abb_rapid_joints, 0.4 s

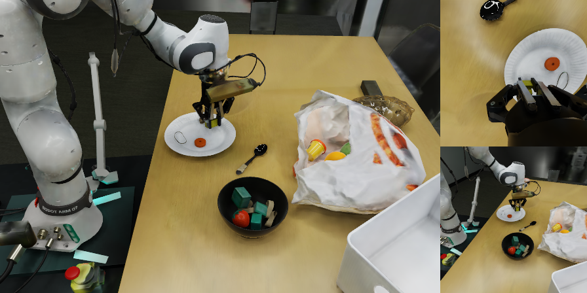R joints 30 0 2 -139 -2 141 -78, 410 256 31, 0 -1 -100, -93 -36 1, 31. Camera 322 -704 752, 9 76 -65, 99 -11 1
MoveAbsJ [30.4,0.3,1.8,-139.4,-1.8,140.9,-78.4], vmax, fine, tool0;
g_MoveTo 31.1;

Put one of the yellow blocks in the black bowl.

MoveAbsJ [26.6,-12.4,-1.1,-138.0,-1.2,127.2,-84.0], vmax, fine, tool0;
g_MoveTo 0.0;
